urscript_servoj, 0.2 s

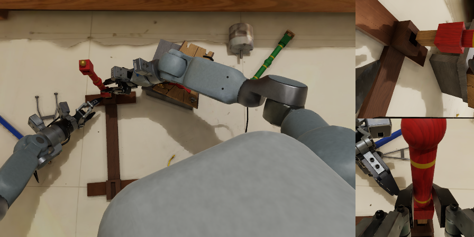R joints -31 73 -29 56 21 0 -32, 515 116 147, 28 82 -51, 95 -33 0, 22. L joints 22 -47 64 -53 -122 21 32, 482 159 88, 36 -74 -56, 11 -56 82, 100. Camera 93 13 1203, 20 -9 -98, -41 -91 0
servoj([-0.5424, 1.2739, -0.5146, 0.9812, 0.3675, 0.0010, -0.5641]) # right
rq_move(200) # right
servoj([0.3927, -0.8204, 1.1227, -0.9271, -2.1228, 0.3692, 0.5553]) # left
rq_move(3) # left

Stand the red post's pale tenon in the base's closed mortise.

servoj([-0.5426, 1.2775, -0.5166, 0.9710, 0.3660, 0.0076, -0.5649]) # right
rq_move(255) # right
rq_move(1) # left
